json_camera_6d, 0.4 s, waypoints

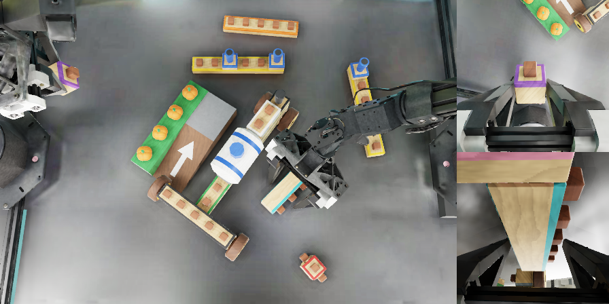R 113 72 758, -32 56 76, 70 69 -21, 60. L -234 -103 538, 24 19 95, 22 94 -25, 30. Camera 774, -4 -25 -97
{"right": {"position": [0.113, 0.072, 0.758], "rotation": [0.644, -0.464, 0.608, 0.695, 0.687, -0.212], "gripper": 0.060}, "left": {"position": [-0.234, -0.103, 0.538], "rotation": [0.944, -0.273, -0.186, 0.224, 0.943, -0.247], "gripper": 0.030}}

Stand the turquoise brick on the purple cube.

{"right": {"position": [0.114, 0.074, 0.759], "rotation": [0.640, -0.463, 0.613, 0.699, 0.682, -0.215], "gripper": 0.052}, "left": {"position": [-0.234, -0.103, 0.537], "rotation": [0.945, -0.271, -0.186, 0.221, 0.943, -0.248], "gripper": 0.000}}
